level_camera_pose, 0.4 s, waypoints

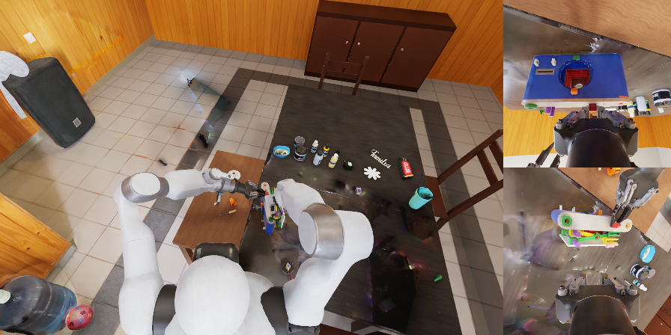R 204 943 585, 22 86 47, -24 -42 87, 26. L 93 1026 669, 86 50 10, -12 0 99, 16. Camera 1162, 2 77 63, 100 -2 0
R551736396522586547476458587026 L523756417586550510488500599016

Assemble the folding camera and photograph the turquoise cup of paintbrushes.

R551736396522586547476458587027 L523757419586550510488501599000
